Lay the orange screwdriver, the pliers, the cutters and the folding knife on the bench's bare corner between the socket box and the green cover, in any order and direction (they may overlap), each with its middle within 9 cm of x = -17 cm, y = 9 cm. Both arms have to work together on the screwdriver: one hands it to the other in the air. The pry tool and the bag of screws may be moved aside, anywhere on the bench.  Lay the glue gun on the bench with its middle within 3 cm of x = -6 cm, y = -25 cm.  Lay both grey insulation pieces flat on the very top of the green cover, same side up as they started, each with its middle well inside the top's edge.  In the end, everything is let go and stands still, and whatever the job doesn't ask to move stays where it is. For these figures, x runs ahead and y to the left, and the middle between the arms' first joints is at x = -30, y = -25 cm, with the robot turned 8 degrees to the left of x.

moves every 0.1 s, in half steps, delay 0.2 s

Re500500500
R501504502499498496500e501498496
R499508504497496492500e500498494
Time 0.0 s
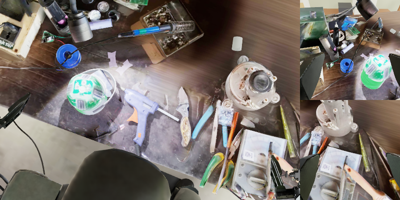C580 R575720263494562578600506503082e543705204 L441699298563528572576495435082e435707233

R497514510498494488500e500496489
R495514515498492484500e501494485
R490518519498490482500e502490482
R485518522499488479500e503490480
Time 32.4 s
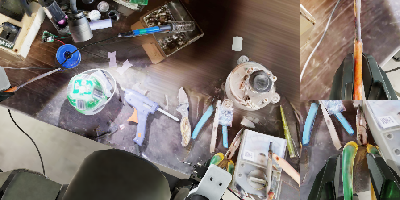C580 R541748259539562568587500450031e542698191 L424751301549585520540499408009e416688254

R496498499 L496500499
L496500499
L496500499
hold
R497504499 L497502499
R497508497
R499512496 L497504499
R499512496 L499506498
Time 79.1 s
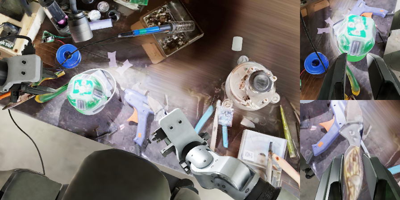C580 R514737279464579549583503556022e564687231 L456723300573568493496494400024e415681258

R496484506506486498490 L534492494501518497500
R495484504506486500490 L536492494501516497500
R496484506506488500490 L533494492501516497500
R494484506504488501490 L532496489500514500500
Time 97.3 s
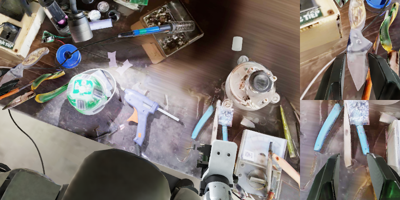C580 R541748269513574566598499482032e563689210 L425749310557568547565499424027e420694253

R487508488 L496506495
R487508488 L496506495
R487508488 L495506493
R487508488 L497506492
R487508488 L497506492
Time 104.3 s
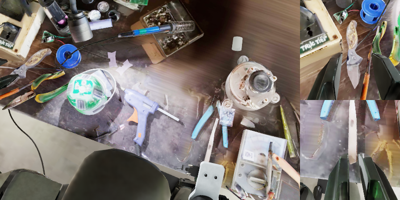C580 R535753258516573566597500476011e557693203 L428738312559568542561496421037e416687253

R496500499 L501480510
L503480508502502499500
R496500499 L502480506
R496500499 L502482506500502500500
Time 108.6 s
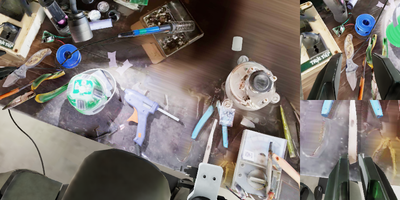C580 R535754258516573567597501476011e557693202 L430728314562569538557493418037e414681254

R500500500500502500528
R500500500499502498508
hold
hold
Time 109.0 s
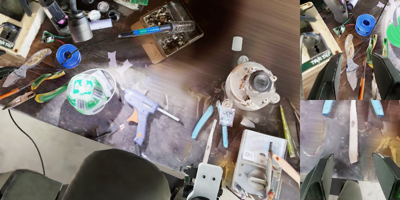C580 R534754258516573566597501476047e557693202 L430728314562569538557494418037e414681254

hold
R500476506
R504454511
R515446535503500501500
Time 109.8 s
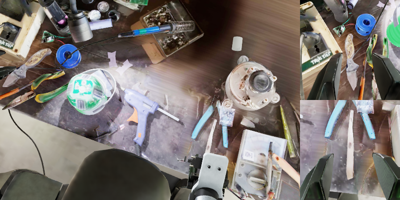C580 R537745265516572567597500477047e561690207 L430728314562569538557494418037e414681254

R537498568
R527500548500502500500
R524504538
R523506536
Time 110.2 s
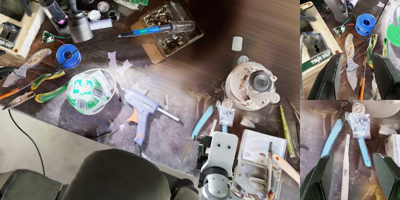C580 R542745275514573567598501479047e563689213 L430728314562569538557494418037e414681254

R525504540504502499500
R523502534
R521500531
R518498528
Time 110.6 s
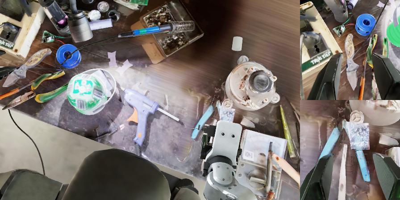C580 R544747279514573567598500479047e563690216 L430728314562569538557494418037e414681254

R516496526
R516496526
R516494526
R518494526
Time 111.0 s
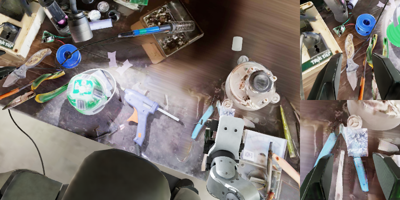C580 R545748282514573567598500480047e563691218 L430728314562569538557494418037e414681254

R514494521
R510492518
R510490516506502500500
R510488516506502500500
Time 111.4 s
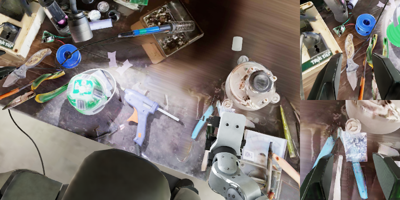C580 R546749283514573567598500479047e562691219 L430728314562569538557494418037e414681254

R510488516506502498500
R512488515506504498500
R511488513506504498500
R512488515506504498500
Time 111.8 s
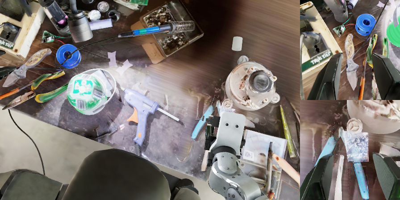C580 R546749283513573567598501480047e562691219 L430728314562569538557494418037e414681254

R510488516506502498500
R509488514
R509488514
R511488513506502498500
R512488515506502498500
R512488515506502498500
R512488515506504498500
R511488513506504498500
R511488513506504498500
R510488516506502498500
R509488514
R509488514
R509488514
R511488513
R511488513
R509488514
R511488513506502498500
R512494517506502498500
R513498519506502498500
R516502520506504498500
R513500519506504498500
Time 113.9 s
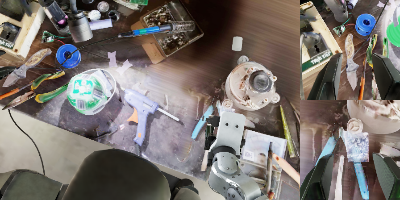C580 R546749283513573567598501480047e562692219 L430728314562569538557494418037e414681254

R513502519506502498500
R512502517506502498500
R512502517506502498500
R510500516506502498500
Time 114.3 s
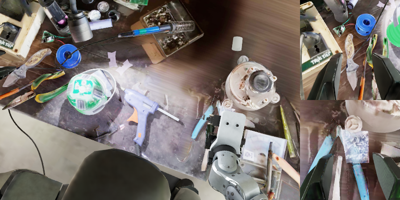C580 R546752284513574566598501479047e561693220 L430728314562569538557494418037e414681254

R510500516506502498500
R510494516506502498500
R511492513506502498500
R511490513506502498500
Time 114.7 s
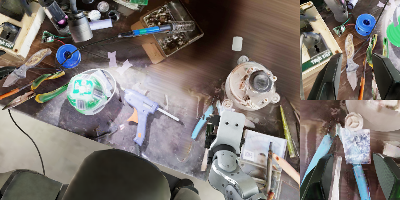C580 R546754284513574566598501479047e561694220 L430728314562569538557494418037e414681254

R511490513506502498500
R511490513505502496500
R511490513505502496500
R511490513506502498500
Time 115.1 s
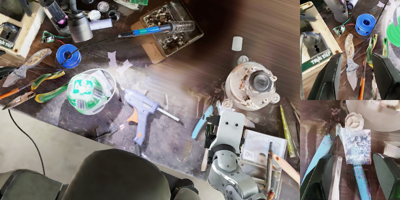C580 R546754284513573567598501480047e561694220 L430728314562569538557494418037e414681254

R511490513506502498500
R511490513506504498500
R511490513506504498500
R510490511
R510490511
R511490513
R511490513
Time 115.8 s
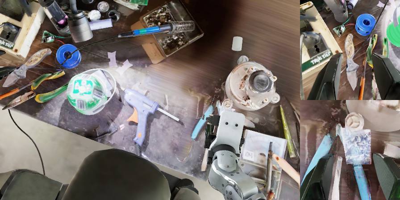C580 R546754284513573567598501479047e561694220 L430728314562569538557494418037e414681254

R511490513
R511490513
R511490513
R511490513
R508490512
R508490512
R507490513
R507490513
R507490513
R507490513
R507490513
R505494509
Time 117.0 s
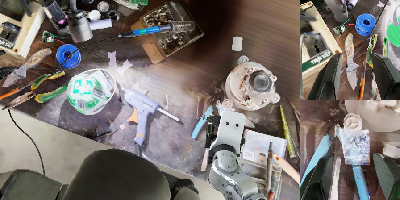C580 R547753285514573567598501479047e561694220 L430728314562569538557494418037e414681254

R504496505502500499460
R503498503500500500460
R503498501500500500468
R503498501500500500470
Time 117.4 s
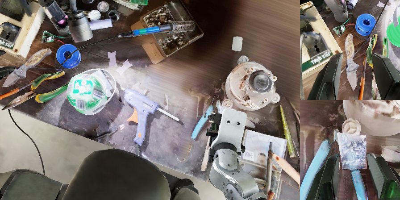C580 R547753286514572568598501478031e561694220 L430728314562569538557494418037e414681254

R503498501500500500470
R502500499500500500470
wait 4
R493476498
R484454497
R456450513500494500490
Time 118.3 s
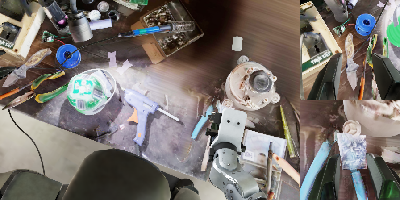C580 R547752286515572568598500479031e561694221 L430728314562569538557494418037e414681254

R437460531499492503490
R437474533499492503490
R446492538496490501490
R450502550496488501490
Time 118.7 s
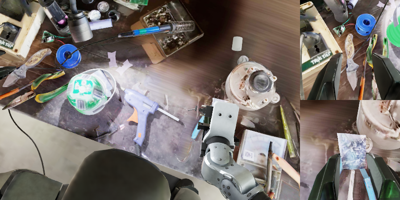C580 R539743291513570570598500482031e560693225 L430728314562569538557494418037e414681254

R454508556496490501490
R481518560496490499490
R500522559496490499490
R513524555496492499490
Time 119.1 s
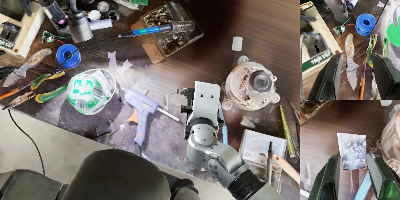C580 R532743300508570571599501488031e557695234 L430728314562569538557494418037e414681254

R510516535497494499490
R509520526
R505522521500496500490
R504520524
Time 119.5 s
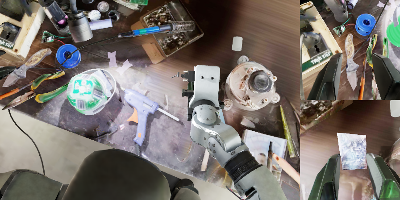C580 R533747308505572569600501492031e554695241 L430728314562569538557494418037e414681254

R507514521502496499490
R502510518
R500508513
R497510510
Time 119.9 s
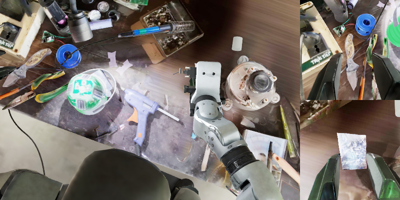C580 R534751311503572569600501494031e551695243 L430728314562569538557494418037e414681254

R499510509
R498506507
R498504505
R496504506
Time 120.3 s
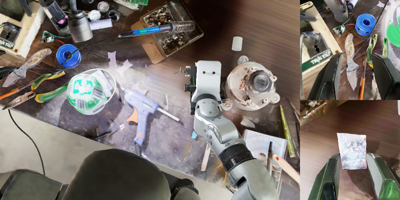C580 R535753312503572569600501494031e550696244 L430728314562569538557494418037e414681254

R495504504
R496502501
R496502499
R496502499
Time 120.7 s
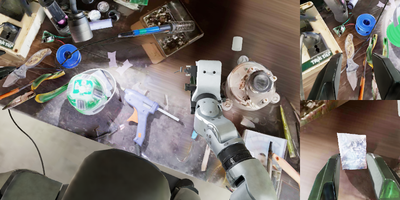C580 R535754312503571570600502494031e549696244 L430728314562569538557494418037e414681254

R496502499
R496502499
R496502499
R496502499
R496502499
R497502499
R497502499
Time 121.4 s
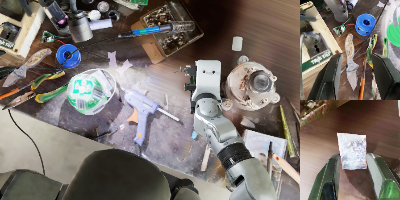C580 R535754313503571570600501494031e549696244 L430728314562569538557494418037e414681254

R497502499
R497502499
R497502499
R497502499
R497502499
hold
R497502497498498501514
R497502497498498501512
R497500499500500500509
R503496503
R503496503
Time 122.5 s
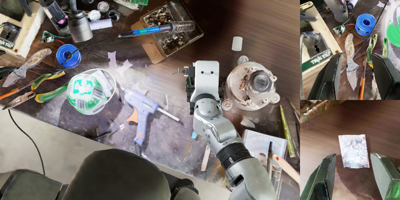C580 R534754312502572569600501496041e549696244 L430728314562569538557494418036e414681254

R503496503
R501474496
R497454486504506501500
R483448464507514502500
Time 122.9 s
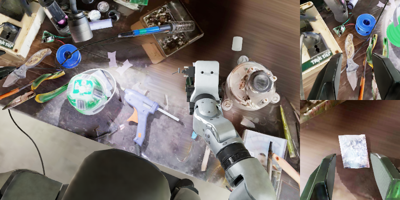C580 R534754312503572569600500495041e550696243 L430728314562569538557494418036e414681254

R474454445511524502500
R477462453511522502500
R480468454515524501500
R483480447517528500500
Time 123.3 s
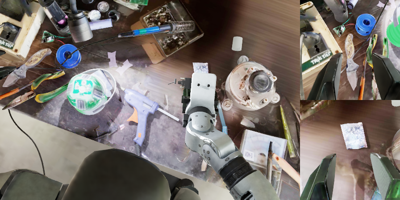C580 R531748302510570570599500486041e552698236 L430728314562569538557494418036e414681254

R486488450516524498500
R485488452518522496500
R491492450515522495500
R491494450514522497500
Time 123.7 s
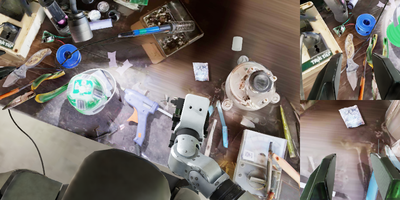C580 R529748292522566572596499471041e550702228 L430728314562569538557494418036e414681254

R492490471512514498500
R503494478510512499500
R509498478506512500500
R510500475504512501500
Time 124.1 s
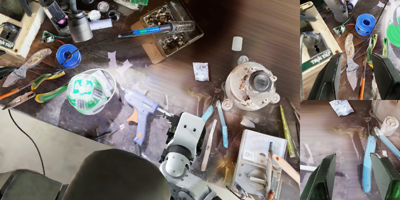C580 R528748285531561573592499461041e547705222 L430728314562569538557494418036e414681254

R508498480504510501500
R507498483504508501500
R507498483504508499500
R507500483504508499500
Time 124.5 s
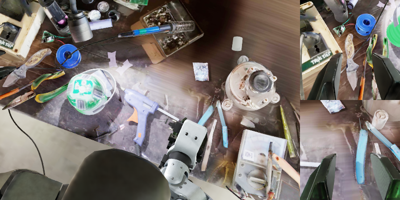C580 R530748282536560572590500456041e547706219 L430728314562569538557494418036e414681254

R507502483502506499500
R507502483502506499500
R504500488
R502500493
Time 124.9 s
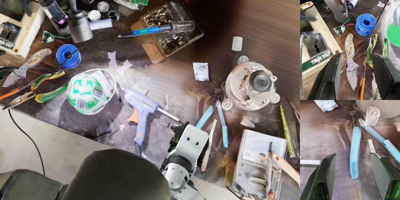C580 R531749280539559571588500452041e546706217 L430728314562569538557494418036e414681254

R501500496
R500500494
R498498494
R498498494
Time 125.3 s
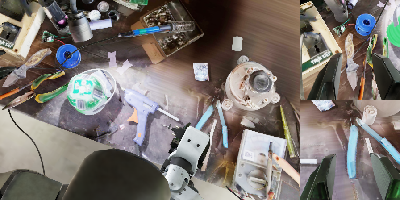C580 R531749279540558571587499452041e546706217 L430728314562569538557494418036e414681254

R498498494
R498498494
R498498494
hold
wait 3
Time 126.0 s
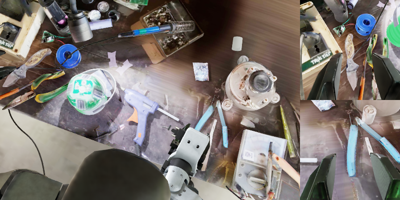C580 R531748279540558571587500451041e546706216 L430728314562569538557494418036e414681254

hold
R498506501500502500489
R498512501500502500489
R499518498500502500494
R497514499
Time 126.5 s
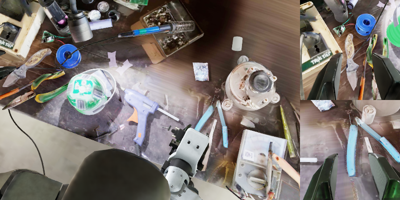C580 R531749278541558571587499450031e546706216 L430728314562569538557494418036e414681254

R496514501
R496516501500502500500
R498514501
R500514500
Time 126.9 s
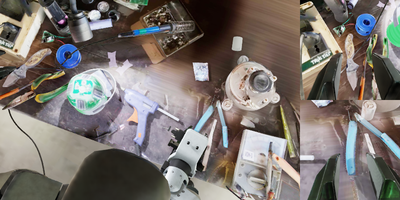C580 R531751278541558570587500450031e544707216 L430728314562569538557494418036e414681254

R500514500
R500514500
R498512501
R498510501
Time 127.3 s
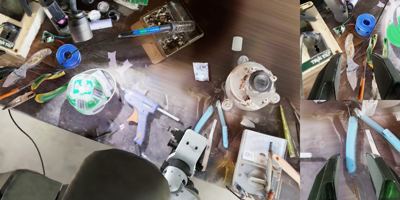C580 R531754278542558570586499449031e543707216 L430728314562569538557494418036e414681254

R498510501
R500512500
R499514498
R499514496
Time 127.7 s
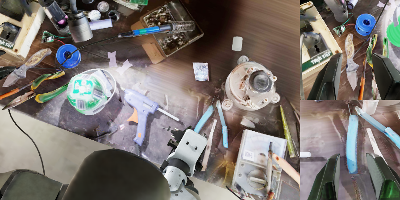C580 R531754279542557571586500449031e542708216 L430728314562569538557494418036e414681254

R500500500500500500500
hold
hold
hold
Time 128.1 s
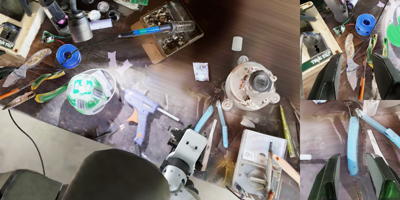C580 R531754279542556571586501449031e542708217 L430728314562569538557494418036e414681254

hold
R499502503500500500469
R501500502500500500469
R503502501500500500484
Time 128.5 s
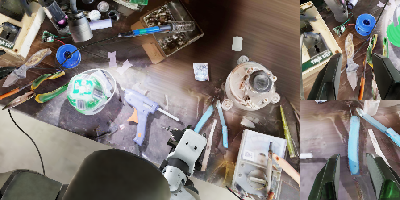C580 R531754279542556571586501449016e542708216 L430728314562569538557494418036e414681254

R500502500500500500488
R500500500500500500488
R502502499500500500488
R500502500
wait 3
R502490499 L508498497500504500500
R503476501 L513498495500508500500
R499466503502498499490 L517496494500512500500
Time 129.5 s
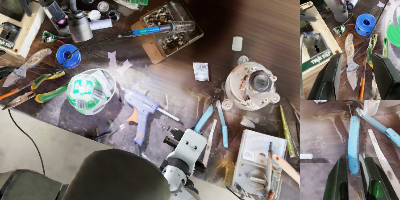C580 R531754279541556572586501449012e542708216 L430728314562569538557494418036e414681254

R499464503 L521496493500514500500
R499468503 L518498491498514501500
R495468504501492502490 L520498491498514501500
R493468505501486502490 L522498490499516503500
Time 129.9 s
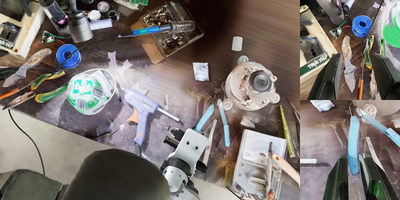C580 R531749279541555572587501450012e545707216 L432728313564568535553494416036e414681254

R491466503499482503490 L524496489499518503500
R486466503499482503490 L526496489499518503500
R488476502499488503490 L516500492498512501500
R486484503499482503490 L522498490500514500500
